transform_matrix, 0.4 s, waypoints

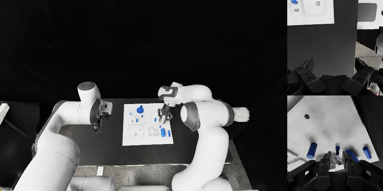R 504 -162 63, -44 30 -85, -53 -85 -2, 25. L 331 247 307, -2 1 -100, -100 1 2, 85. Camera -111 21 1093, 65 -3 -76, -2 -100 2
right matrix: 0.725 -0.526 -0.444 0.504 -0.436 -0.850 0.296 -0.162 -0.533 -0.021 -0.846 0.063; gripper: 0.025
left matrix: -0.012 -1.000 -0.016 0.331 -1.000 0.012 0.011 0.247 -0.010 0.016 -1.000 0.307; gripper: 0.085

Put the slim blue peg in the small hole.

right matrix: 0.695 -0.555 -0.458 0.487 -0.469 -0.832 0.296 -0.155 -0.545 0.009 -0.838 0.038; gripper: 0.024
